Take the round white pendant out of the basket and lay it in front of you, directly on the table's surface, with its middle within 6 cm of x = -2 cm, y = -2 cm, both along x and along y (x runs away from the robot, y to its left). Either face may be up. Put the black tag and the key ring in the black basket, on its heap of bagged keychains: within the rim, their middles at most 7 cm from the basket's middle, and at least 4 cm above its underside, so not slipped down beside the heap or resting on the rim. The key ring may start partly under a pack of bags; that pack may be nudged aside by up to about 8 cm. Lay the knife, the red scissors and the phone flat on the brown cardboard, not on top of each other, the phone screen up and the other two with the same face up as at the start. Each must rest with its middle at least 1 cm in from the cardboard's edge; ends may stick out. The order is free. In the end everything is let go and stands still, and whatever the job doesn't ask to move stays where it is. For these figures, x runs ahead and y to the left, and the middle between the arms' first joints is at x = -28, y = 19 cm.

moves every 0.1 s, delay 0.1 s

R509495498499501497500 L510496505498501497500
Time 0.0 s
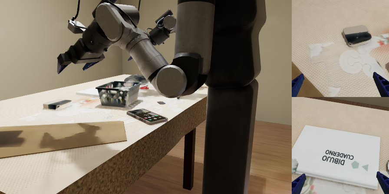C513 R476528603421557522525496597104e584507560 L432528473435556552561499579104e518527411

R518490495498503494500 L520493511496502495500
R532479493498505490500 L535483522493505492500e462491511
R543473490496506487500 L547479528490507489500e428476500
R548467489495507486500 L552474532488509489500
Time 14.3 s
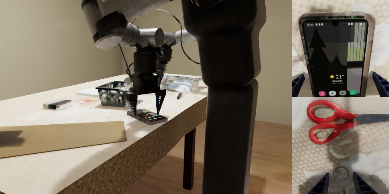C513 R514573624475597507525500597037e570488573 L499573482500600500582500557102e468488429

R499500500500500500478 L500501500500500500460
R499499500500500500487 L500501500500500500470
R499499500500499500493 L500501500500500500477
R500500500500500500493 L500501500500500500477
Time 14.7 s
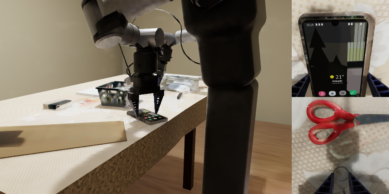C513 R514573624475597507524499597023e570488572 L499573482500600500582500557084e468488429

R500500500499500500493 L500501500500500500477
hold
hold
hold
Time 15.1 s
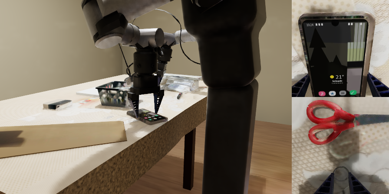C513 R514573624475597506524500597023e569488573 L499573482500600500582500557084e468488429

R500487499 L498488498500499500490
R500473499 L497475497500498500490
R493455491 L478471482500489500490
R487445479 L461475467501481500490
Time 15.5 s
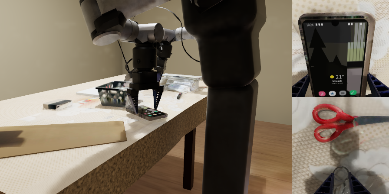C513 R514566623476597506525500597023e572486574 L497567480500600500580500560084e467485425

R474458460 L450487455500476500490
R467476447 L451494455501476500490
R464489437 L449499452500475500490e507488440
R464491438 L449499452500475500490e511489446
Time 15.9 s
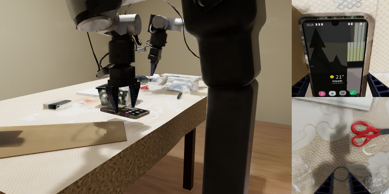C513 R503551606475597506526501597023e575486575 L477562462500600500556500583084e464477403

R462491438 L449499452500474500490
R461491438 L447499452500473500490
R462492438 L447499452500474500490
R462492437 L445499451500474500490
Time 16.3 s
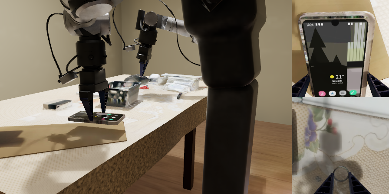C513 R489549580475597506526500597023e565490570 L457562443501600500523500597084e469471385

R463491438e460495486 L447501453500474501490
R462491438e458490484 L447504453500474501490e507502489
R467505447 L466514469500483500490e504512496
R472519454 L482522484500491500490
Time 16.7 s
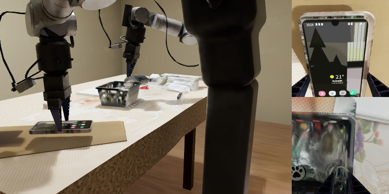C513 R474546555474597506525501597023e550490564 L437564424500600500489500599084e472469379

R486526476 L496520498
R495525493 L498513498
R501521504e502500502 L499506500
R502517501e501498502
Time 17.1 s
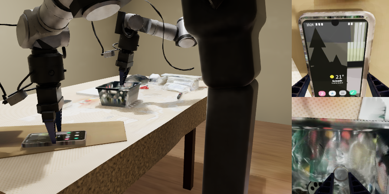C513 R469555545474596506524501597023e544493557 L434571422500600500484500599084e472473380

R500507503
R499502502
R499500502
hold
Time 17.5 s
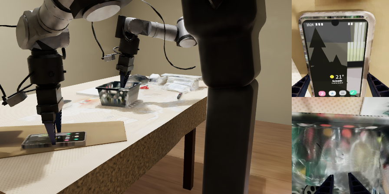C513 R469558546475597506524500597023e545492558 L434572422500600500484500599084e472474380

hold
hold
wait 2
R500499500501500500519 L500499501500500500519
R500499500501500500519 L500499501500500500519
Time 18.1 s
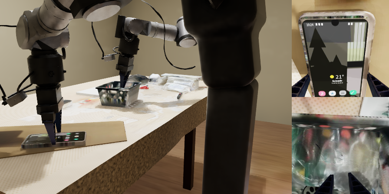C513 R469558546475597506524500597025e545492558 L434571422500600500484500599085e472473380

R502487499500500500513 L501486500500500500516
R504475499 L502474500
R518463505500510499500 L514462512500503500500
R534459509499520497500 L530458524500506500500
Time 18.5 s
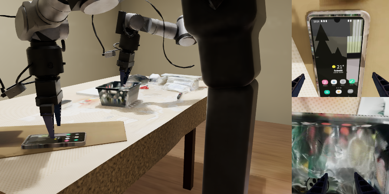C513 R471552546476597507527500596040e546490560 L435564422500600499484501599101e472470378

R548478515498529497500e526487525 L546469536501510500500
R557501519497535496500e537492526 L554483541501512500500
R564515522497537494500 L557491541500513499500
R563516519495538495500 L555492540500512499500e492519517
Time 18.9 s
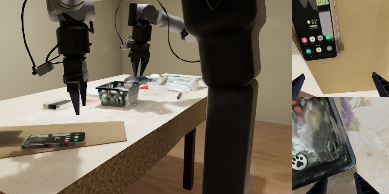C513 R491546553486598512567500574040e557486569 L452553436500600500495500600101e472465378

R562516520494538496500 L541494529500509500500e494519515
R562516520494538497500e558489517 L528496521501507500500
R562516520494539498500e563479516 L513499509500503500500
R563516521495538498500 L505500503
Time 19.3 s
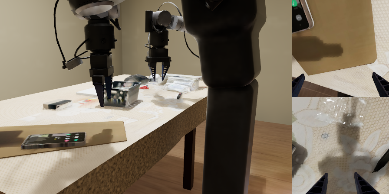C513 R516552561497600508596501526040e578486574 L467551447500600500506500600101e470471383

R559523518494536499500
R554528517494533500500
R535528510496520499500
R516526505499508499500
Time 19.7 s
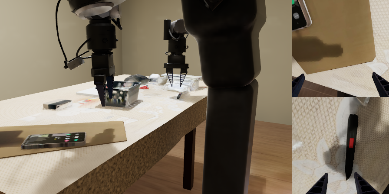C513 R537562568500600500598500479040e601481574 L467551447500600500507500600101e469471384

R503515501
R504506499
hold
hold
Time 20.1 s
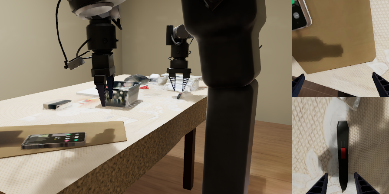C513 R539567569500600500597500475040e604483573 L467551447500600500507500600101e469471384

R503507500
R504514500
R504517499500499499500
R503515500
R501508500
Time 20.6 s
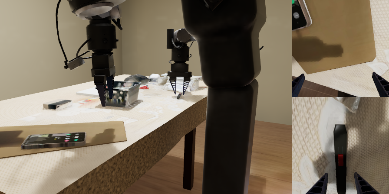C513 R540572569500600500597500476040e604485572 L467551447500600500507500600101e469471384

R500502500
hold
hold
R500500500500500500460
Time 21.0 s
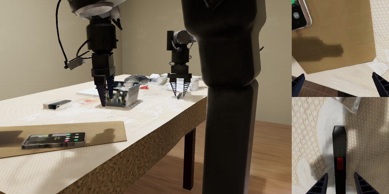C513 R541573569500600500597500476040e604486572 L467551447500600500507500600101e469471384

R500501500500500500460
R500501500500500500474
R500501500500500500486
R500501500500500500485
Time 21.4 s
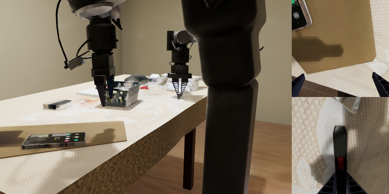C513 R541573569500600500597500476016e604485572 L467551447500600500507500600101e469471384

R500501500500500500485
R499489499500499500490
R498477498
R486471481500485501490
R475473464500471501490
R469484450499463501490
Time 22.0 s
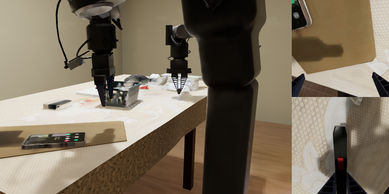C513 R538565564501600500599499489016e600484573 L467551447500600500507500600101e469471384

R468493448500461501490
R468498446500461500490
R468498447500461501490
R468499448500461501490e440505491
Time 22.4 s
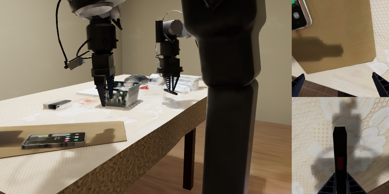C513 R525562542500600500590500544016e581491572 L467551447500600500507500600101e469471384

R469499449500462500490e437499488
R469499449501462500490
R470499449501461500490
R470500449501461500490
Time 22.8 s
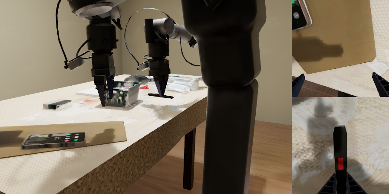C513 R513562520500600499552500585016e557493565 L467551447500600500507500600101e469471384

R469500450501462500490e442484467
R470505453501465500490e448482465
R470511459502467500490
R484519476501481500490
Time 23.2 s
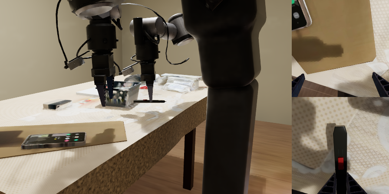C513 R501564499500600500500500600016e536490551 L467551447500600500507500600101e469471384

R494522494500495500490
R501520503
R501514500e499499499
R501507500e497496500
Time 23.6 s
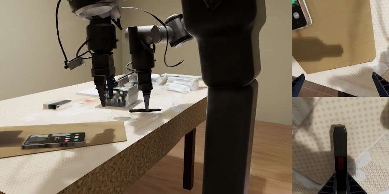C513 R498571495500600500489500599016e533492545 L467551447500600500507500600101e469471384

R499501502
hold
hold
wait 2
R500499501501500500540 L500500500500500500460
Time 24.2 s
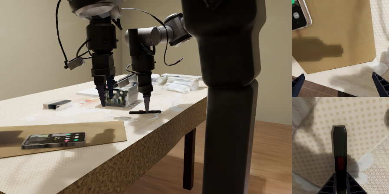C513 R498572495500600500489500599016e532491545 L467551447500600500507500600101e469471384

R500499500501500500540 L500500500500500500460
R500487500500500500534 L500500500500500500460
R500475500500500500514 L500500500500500500469
R492456508500503501500 L500500500500500500481
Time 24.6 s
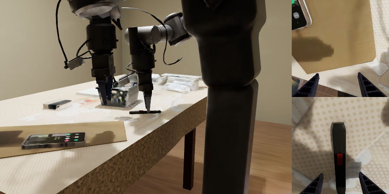C513 R499569496501600501490499599054e531489546 L467551447500600500507500600054e469471384

R488445517499505501500 L500500500500500500492
R475451535500510502500e499463523 L506501510
R469465547500514501500e502465522 L512503519500498500500
R465475557501517501500 L524506536500497500500
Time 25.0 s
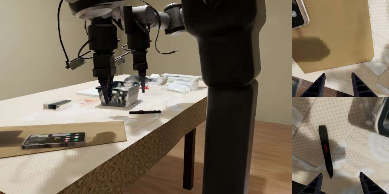C513 R493551505501600500500500600055e531478552 L469551450500600500506500600041e468473387

R465479558500518501500 L531507546500496500500
R467490555500517501500 L535507553501496500500
R468500553500517500500 L534508553500495500500
R481514531500510500500 L535509554500495500500
